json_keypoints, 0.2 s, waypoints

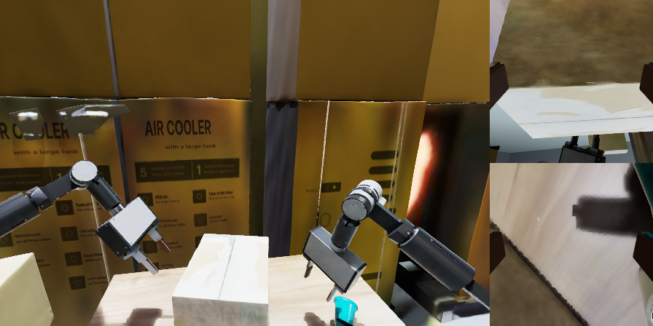R 682 -204 133, 30 13 -95, -74 -59 -31, 74. L 658 233 231, 1 -57 -82, 100 -7 6, 74. Base. Camera 111 0 623, 97 1 -23, 1 -100 0
{"right": {"points": [647.0, -218.9, 246.3, 717.4, -175.9, 147.3, 647.5, -231.6, 118.0]}, "left": {"points": [657.1, 300.5, 330.3, 705.1, 229.3, 234.2, 611.5, 235.9, 228.5]}, "base": [0.0, 0.0, 0.000]}

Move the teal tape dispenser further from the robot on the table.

{"right": {"points": [655.8, -238.0, 254.1, 702.2, -194.2, 142.1, 636.7, -260.2, 128.6]}}
